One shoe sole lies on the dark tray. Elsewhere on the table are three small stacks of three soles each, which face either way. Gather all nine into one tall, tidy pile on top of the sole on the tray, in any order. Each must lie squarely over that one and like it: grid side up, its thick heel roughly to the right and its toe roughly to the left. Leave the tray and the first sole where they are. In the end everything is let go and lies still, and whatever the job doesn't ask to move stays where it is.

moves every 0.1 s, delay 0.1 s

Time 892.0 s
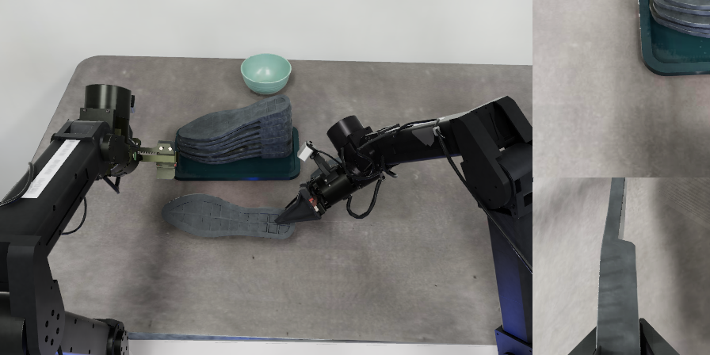C547 R503693399418549470507560580012 L442667411498576565600504498086

R500510498
R500511499
R501509499
R501508500
R500508500
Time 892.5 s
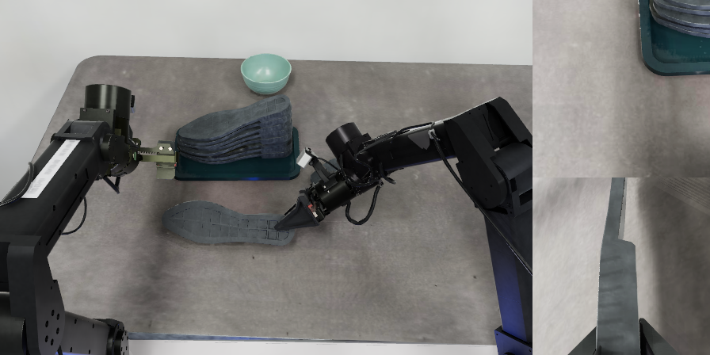C547 R503696398418548470507561579012 L442667411498576565600504498086

R500507500
R501505500
R501504500
R501504499
R501504499
R501504500
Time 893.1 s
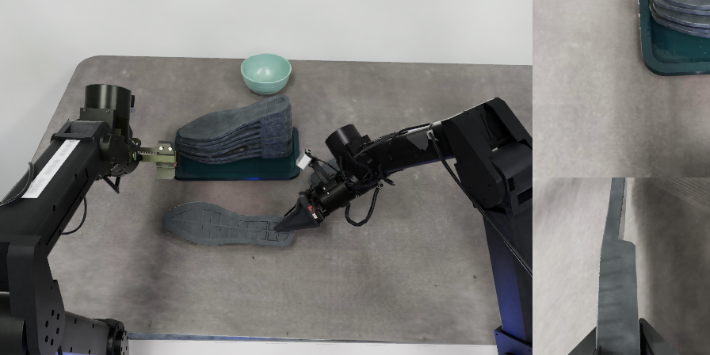C547 R503697398418548470507561579012 L442667411498576565600504498086

R500503500
hold
hold
hold
hold
